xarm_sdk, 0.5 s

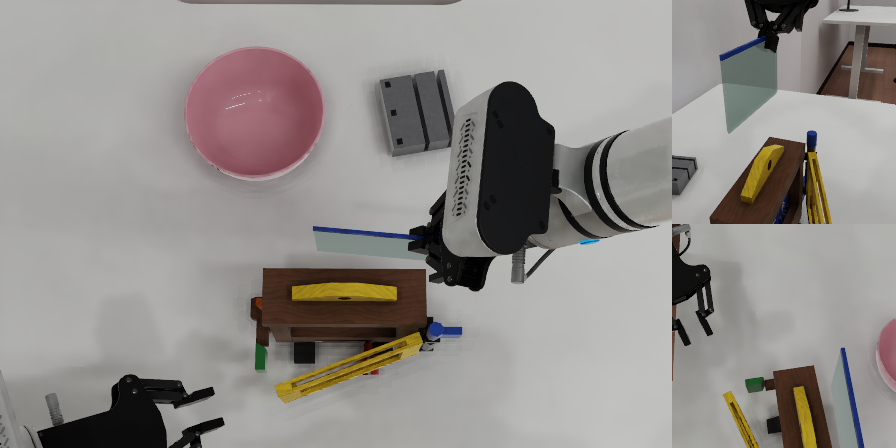R 340 -64 271, 6 48 -88, 100 -9 2, 3. L 213 119 185, 30 -81 -50, -94 -35 0, 19. Camera 165 5 950, 27 0 -96, 0 -100 0
right.set_servo_cartesian([340.4, -63.6, 270.8, 178.6, -28.9, 85.2])
right.set_gripper_position(40)
left.set_servo_cartesian([212.9, 118.7, 184.8, -179.8, -60.2, -69.7])
left.set_gripper_position(263)

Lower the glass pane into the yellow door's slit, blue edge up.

right.set_servo_cartesian([268.0, -41.5, 225.6, 180.5, -29.2, 110.5])
right.set_gripper_position(0)
left.set_gripper_position(264)
